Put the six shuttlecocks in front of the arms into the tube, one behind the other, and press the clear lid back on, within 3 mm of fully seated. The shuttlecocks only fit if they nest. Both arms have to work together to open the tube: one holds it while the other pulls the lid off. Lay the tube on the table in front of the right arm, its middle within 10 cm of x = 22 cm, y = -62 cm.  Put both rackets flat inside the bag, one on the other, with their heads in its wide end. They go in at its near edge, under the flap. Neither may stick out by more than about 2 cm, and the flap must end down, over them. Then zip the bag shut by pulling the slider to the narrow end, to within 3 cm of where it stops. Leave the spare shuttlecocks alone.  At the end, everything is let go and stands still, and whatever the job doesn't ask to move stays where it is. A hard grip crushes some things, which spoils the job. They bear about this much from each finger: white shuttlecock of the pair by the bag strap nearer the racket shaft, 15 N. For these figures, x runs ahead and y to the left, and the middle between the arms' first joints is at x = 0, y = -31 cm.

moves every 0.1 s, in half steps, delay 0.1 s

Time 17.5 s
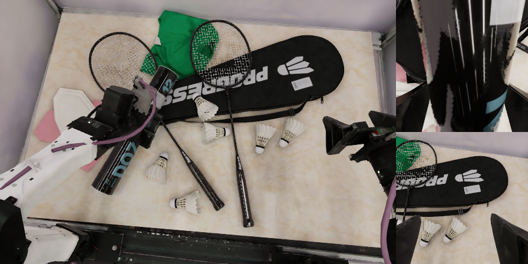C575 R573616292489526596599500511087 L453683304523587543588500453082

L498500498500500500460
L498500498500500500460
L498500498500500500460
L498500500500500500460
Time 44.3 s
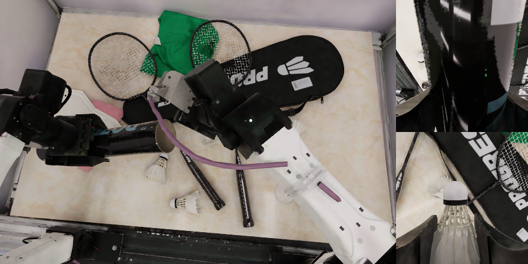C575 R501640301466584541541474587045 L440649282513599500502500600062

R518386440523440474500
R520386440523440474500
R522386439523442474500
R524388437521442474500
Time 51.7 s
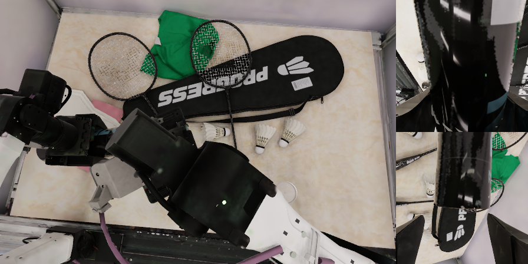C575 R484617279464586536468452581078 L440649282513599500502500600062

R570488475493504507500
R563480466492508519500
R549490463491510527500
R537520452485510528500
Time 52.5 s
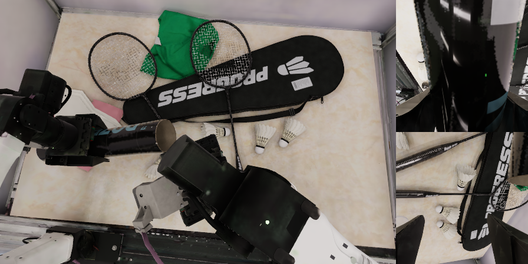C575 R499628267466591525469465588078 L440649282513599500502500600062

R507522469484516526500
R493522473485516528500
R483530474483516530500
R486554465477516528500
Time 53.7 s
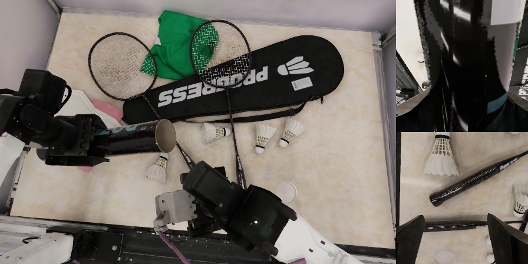C575 R501657253457590507486486598078 L440649282513599500502500600062

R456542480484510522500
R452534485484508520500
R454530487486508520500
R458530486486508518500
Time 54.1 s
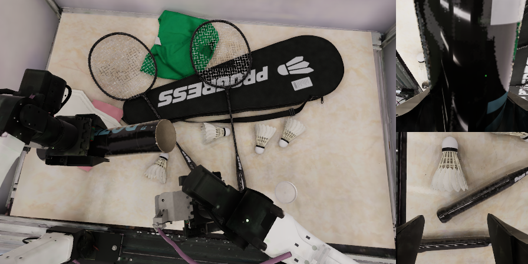C575 R497665251453588504490491599078 L440649282513599500502500600062

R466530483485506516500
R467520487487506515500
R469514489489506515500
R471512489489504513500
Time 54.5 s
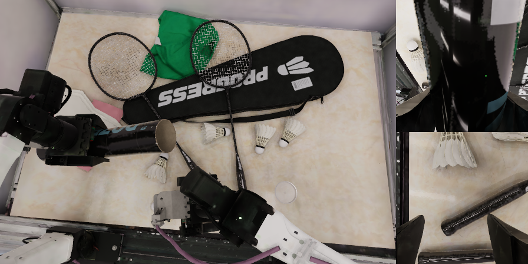C575 R495670249450587501493494600078 L440649282513599500502500600062

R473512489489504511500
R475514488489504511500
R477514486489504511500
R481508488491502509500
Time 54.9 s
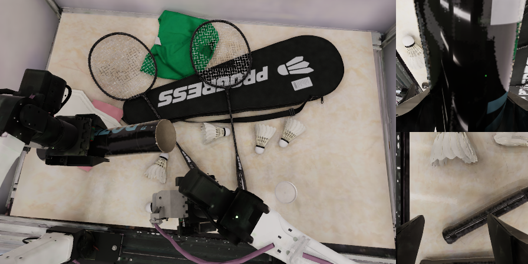C575 R494673249449586500494496600078 L440649282513599500502500600062

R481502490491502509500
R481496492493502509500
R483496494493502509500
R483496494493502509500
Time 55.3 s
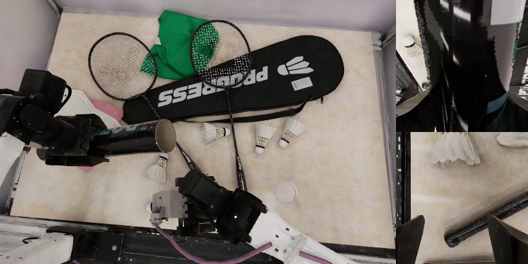C575 R493674248448586500495497600078 L440649282513599500502500600062

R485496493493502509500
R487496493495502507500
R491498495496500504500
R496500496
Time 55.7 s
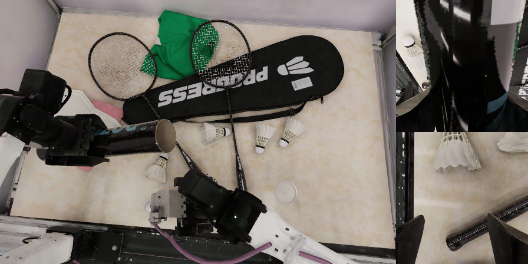C575 R491673248446584498496499600078 L440649282513599500502500600062

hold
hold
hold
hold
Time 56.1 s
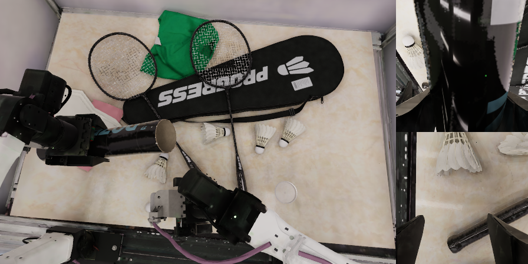C575 R491673247445583498495500600078 L440649282513599500502500600062

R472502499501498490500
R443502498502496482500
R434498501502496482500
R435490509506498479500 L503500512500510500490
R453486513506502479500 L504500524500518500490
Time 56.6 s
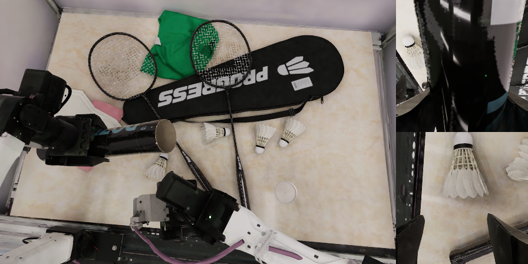C575 R482675245450586494490502600078 L440649282513599500502500600062

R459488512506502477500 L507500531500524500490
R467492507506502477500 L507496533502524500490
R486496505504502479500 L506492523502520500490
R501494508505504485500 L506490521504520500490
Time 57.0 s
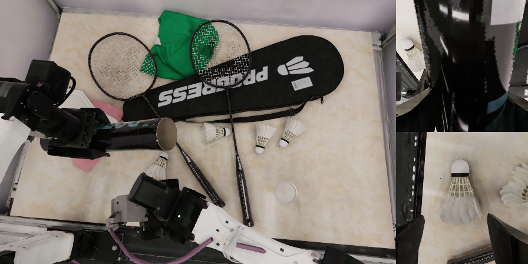C575 R472674245456589494489502599078 L441650286513599498510501599062

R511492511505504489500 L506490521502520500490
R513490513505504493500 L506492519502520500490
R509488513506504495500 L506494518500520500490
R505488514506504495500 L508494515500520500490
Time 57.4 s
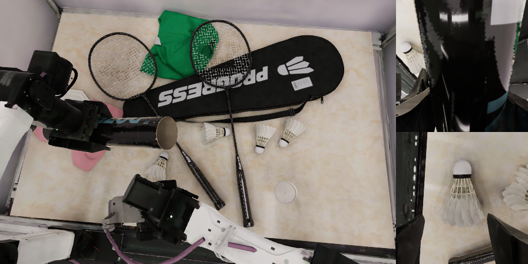C575 R472675245459591493489502599078 L441650290513599498517500598062

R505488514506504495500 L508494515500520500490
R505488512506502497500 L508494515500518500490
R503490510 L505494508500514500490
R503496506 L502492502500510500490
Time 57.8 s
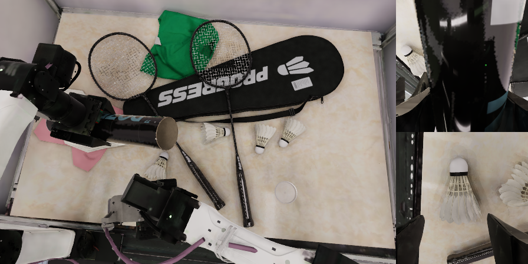C575 R473674246460592495490501599078 L442650292513599497524500597062

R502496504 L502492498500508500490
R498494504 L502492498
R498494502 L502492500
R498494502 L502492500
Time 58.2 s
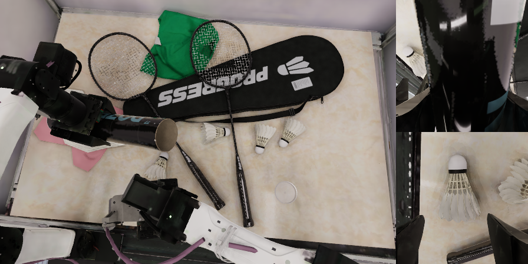C575 R473674246462592496490500600078 L442650292513599496527500596062

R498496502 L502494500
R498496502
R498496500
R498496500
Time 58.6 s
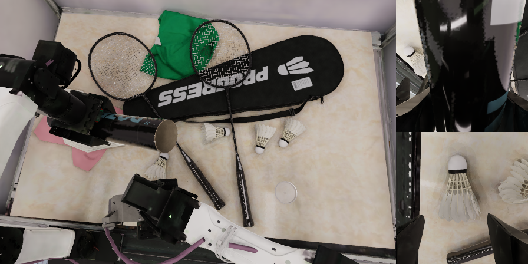C575 R473674246461592496490500600078 L442649292513599497528500596062

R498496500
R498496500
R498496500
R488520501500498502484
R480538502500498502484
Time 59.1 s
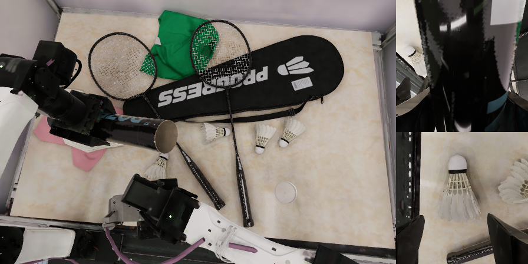C575 R473674246461592496490500600076 L442649292513599496529500596062

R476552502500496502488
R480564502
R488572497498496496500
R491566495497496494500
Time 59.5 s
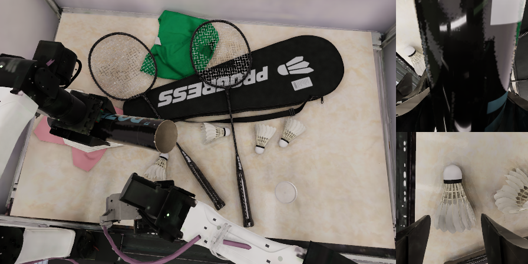C575 R470677248459591497490499599062 L442649292513599496529500596062

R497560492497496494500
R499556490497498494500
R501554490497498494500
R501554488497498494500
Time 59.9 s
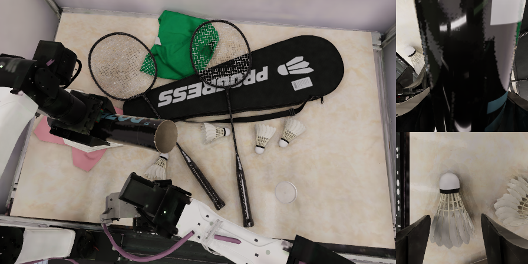C575 R468681248459591497490498599062 L442649292513599496529500596062

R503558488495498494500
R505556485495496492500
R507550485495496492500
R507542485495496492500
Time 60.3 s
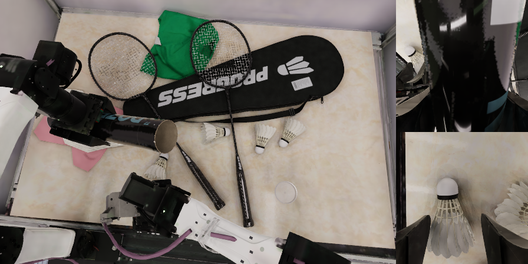C575 R468683249458591498490498599062 L442649292513599496529500596062

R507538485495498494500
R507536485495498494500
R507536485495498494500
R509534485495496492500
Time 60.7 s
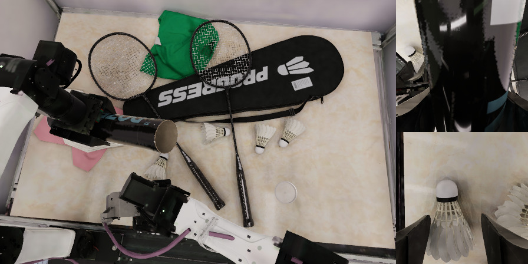C575 R468685249458591497490498599062 L442649292513599496529500596062

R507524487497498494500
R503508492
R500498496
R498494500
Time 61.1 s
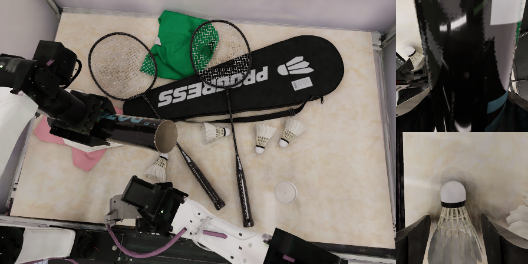C575 R469689247462592495489500599062 L442649292513599496529500596062

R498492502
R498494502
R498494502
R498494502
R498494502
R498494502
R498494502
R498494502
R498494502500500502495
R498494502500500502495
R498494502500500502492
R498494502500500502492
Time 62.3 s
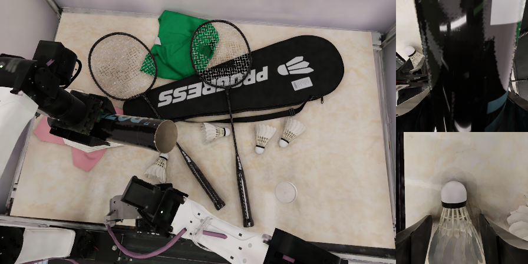C575 R469689247462592495489500599057 L442649292513599496529500596062

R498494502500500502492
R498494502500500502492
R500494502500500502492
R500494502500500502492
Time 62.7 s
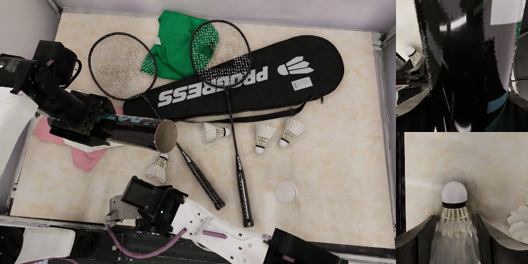C575 R469689246462592495488500599046 L442649292513599496529500596062

R500496502500500502492
R500498502500500500495
R500500500500500500495
R502502500500500498506
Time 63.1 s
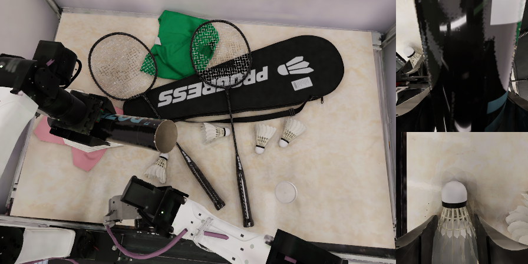C575 R468688246461592495488500599044 L442649292513599496529500596062

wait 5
R510460501
R521420504
R531380513508500497500
R536350522516500496500
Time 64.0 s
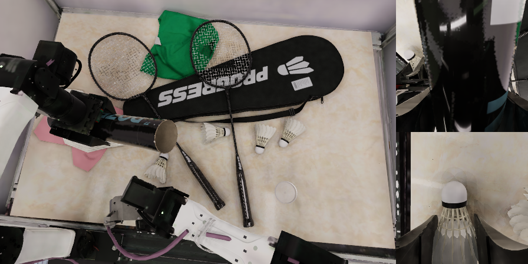C575 R470684246462592494488501599044 L442649292513599496529500596062

R550350537525500491500
R567366546532502481500
R582386552537504472500
R590392555541504468500
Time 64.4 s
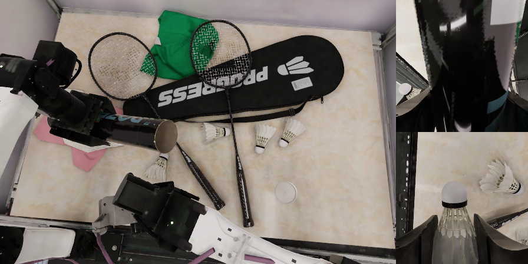C575 R473660250460591504487489599044 L442649292513599496529500596062

R590390557543504468500
R590380559543504470500
R588376559545504471500
R588376559545506471500
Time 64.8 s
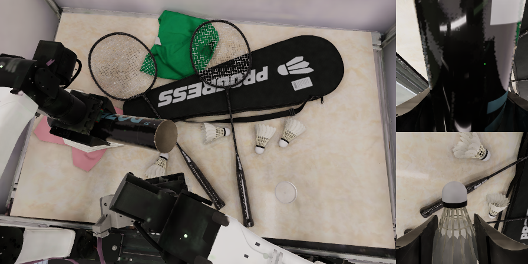C575 R482642257468592521486473595044 L442649292513599496529500596062

R592376559545506469500
R591376561545506469500
R591376561547506469500
R591378563547506467500
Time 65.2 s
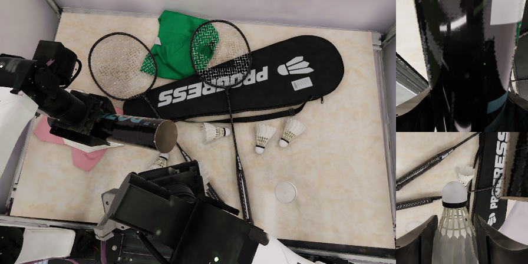C575 R490623264474588540484455588044 L442649292513599496529500596062

R562420556537506468500
R533458547527506473500
R506502540517506472500
R491526535511506473500
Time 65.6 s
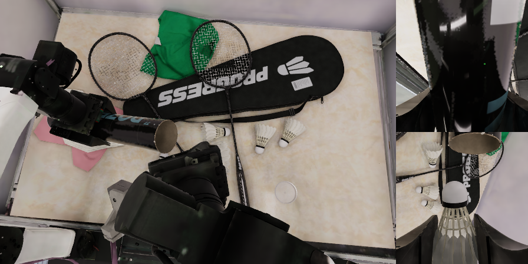C575 R498607270479581555482441579044 L442649292513599496529500596062

R487522533510506479500
R487512529511506485500
R489504527511504489500
R487506527511504489500
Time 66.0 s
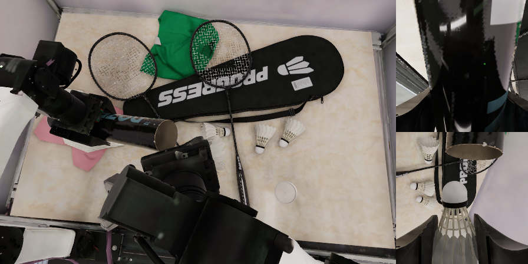C575 R496609272484581557479441578044 L442649292513599496529500596062

R490510523509504489500
R492512521509504489500
R496512517507506489500
R498510516507506491500
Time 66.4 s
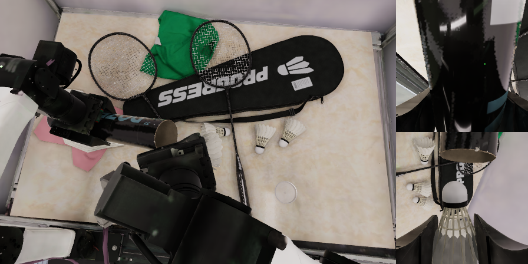C575 R495609274485580558478440577044 L442649292513599496529500596062

R496510517507506491500
R498512516505506491500
R495510513505504491500
R499506508504504496500
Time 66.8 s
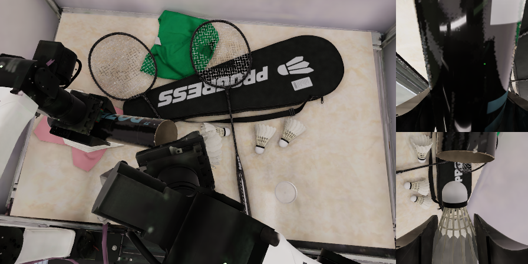C575 R494609275487579560477439576044 L442649292513599496529500596062

hold
R504496502
R504496500
R502496498
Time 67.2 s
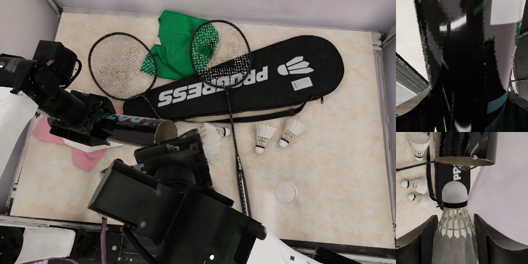C575 R494610276490579561477438575044 L442649292513599496529500596062

R502496496
R502496498
R502498498
hold
R500498498
R502498498
R484508502
R470516505
R461522508
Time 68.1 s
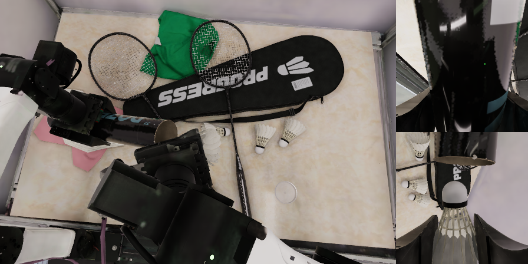C575 R494610276490579561477438575044 L442649292513599496529500596062

R463522510
R459528510
R461530508
R458526506
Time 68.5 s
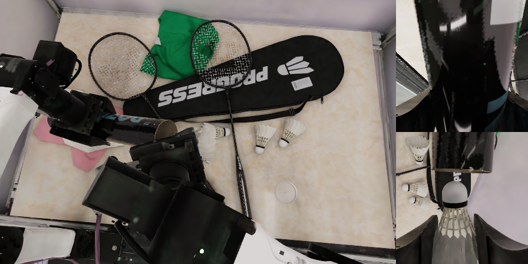C575 R492611277490578561479438576044 L442649292513599496529500596062

R460526506
R460524504
R462524504
R464524504
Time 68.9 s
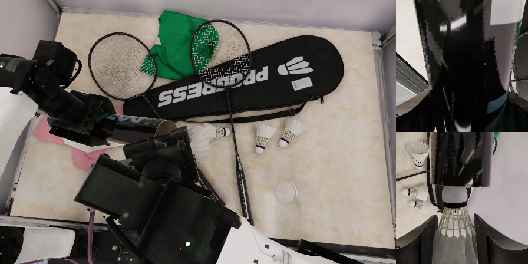C575 R489613278489578561479438576044 L442649292513599496529500596062

R468524503
R472520501
R478518500
R480516500
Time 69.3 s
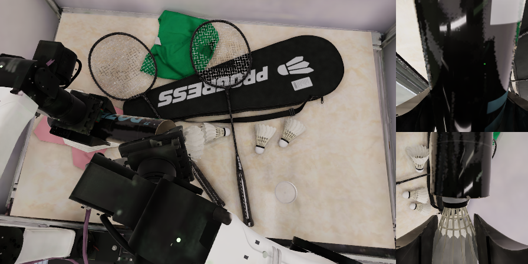C575 R487614279489578561479438576044 L442649292513599496529500596062

R482516500
R482516500
R482514500
R488510499
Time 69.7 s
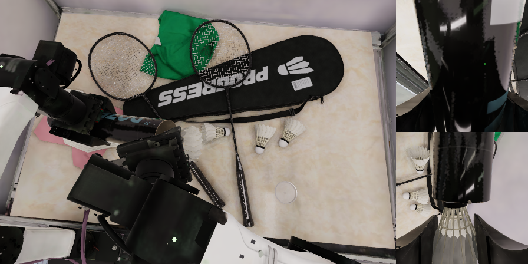C575 R485615278489579561478438576044 L442649292513599496529500596062

R494502501
hold
R502496502
R502496502
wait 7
R502498500500500500535
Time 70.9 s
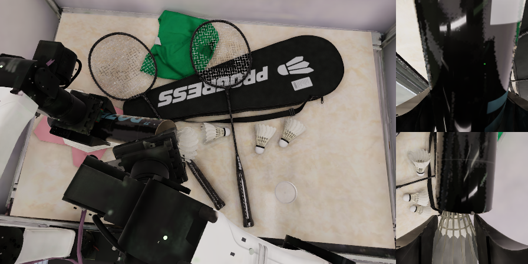C575 R484617278490579561478438576044 L442649292513599496529500596062

R502498500500500500535
R502498500500500500527
hold
hold
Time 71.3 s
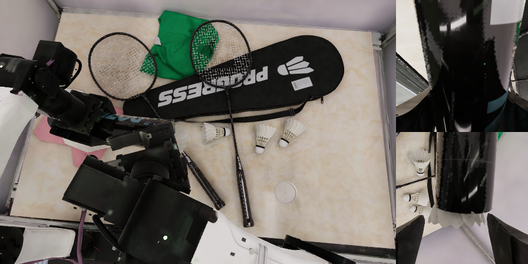C575 R484617278490579561478438576078 L442649292513599496529500596062

hold
hold
hold
hold
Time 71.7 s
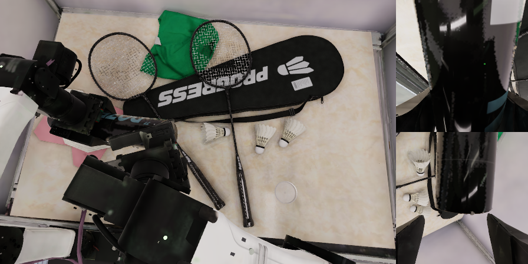C575 R484617278490579561478438576078 L442649292513599496529500596062

hold
hold
R529488493498500498500
R557478488
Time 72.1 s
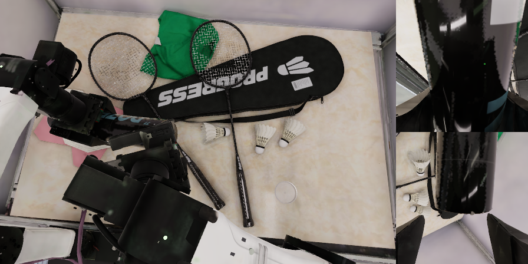C575 R484617278490579561478438576078 L442649292513599496529500596062

R583470482494500499500
R595472484490502503500
R596484492486502503500
R592510495482502500500
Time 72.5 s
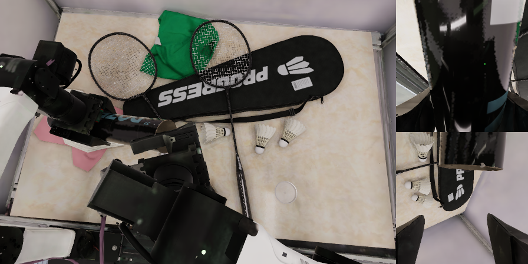C575 R496612276491580560479440577078 L442649292513599496529500596062

R558524496482498498500
R552530493480496498500
R556528492480494498500
R573532491476496498500
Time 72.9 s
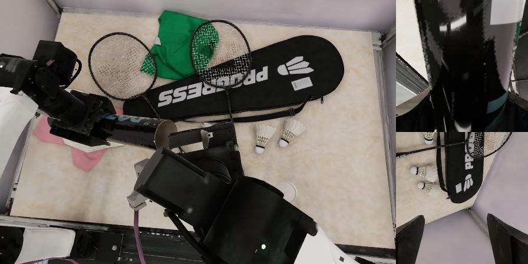C575 R509613276494583555481445581078 L442649292513599496529500596062

R559520492482496500500
R558520492480496502500
R559528490478494500500
R573540491474496497500
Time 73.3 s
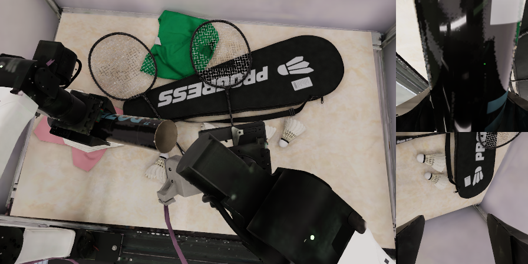C575 R520614275495587550484450585078 L442649292513599496529500596062

R558532492478496498500
R544544498476494498500
R535564505470494499500
R541584510463496496500
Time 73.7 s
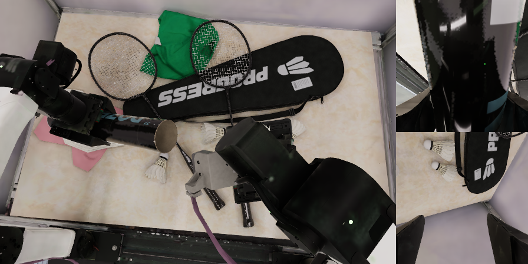C575 R531618275498590543486457589078 L442649292513599496529500596062

R516592522466498497500
R483594528470494501500
R455602535470492501500
R456590527474494501500
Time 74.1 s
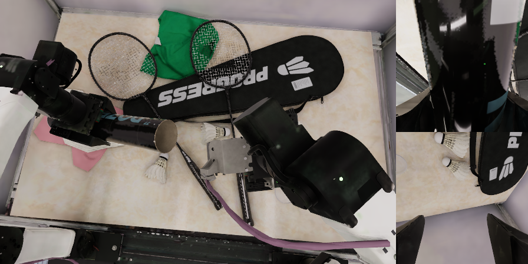C575 R536627279501595532488468594078 L442649292513599496529500596062

R457588528476496500500
R454584527478498502500
R449592531478498502500
R454580525480498502500
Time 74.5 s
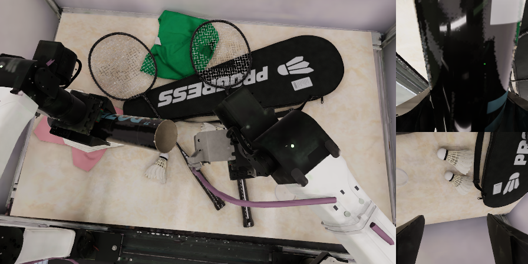C575 R531638284503597524487476596078 L442649292513599496529500596062

R452576527480500504500
R449570529482502506500
R443578534481504506500
R454572523480504504500
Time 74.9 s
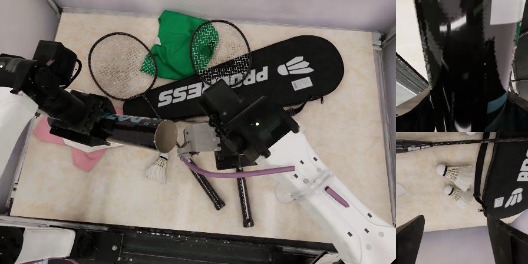C575 R525647289504598519486482597078 L442649292513599496529500596062

R456578519478504502500
R454576519480504502500
R448578523480506504500
R457574514478504502500
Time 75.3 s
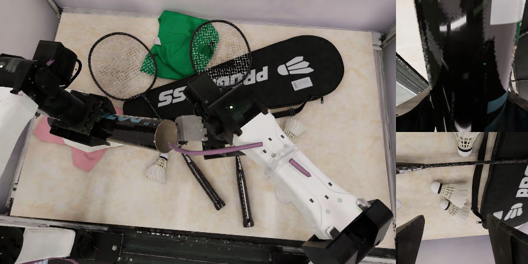C575 R519656295504599514488486598078 L442649292513599496529500596062

R465572508478504502500
R468560503480504502500
R472554499480504502500
R477552494480504500500
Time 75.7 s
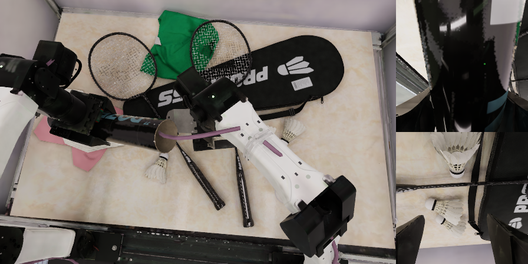C575 R514663300504599511490489599078 L442649292513599496529500596062

R483550488478502500500
R486546483478502498500
R488540483480502500500
R490540483480502498500
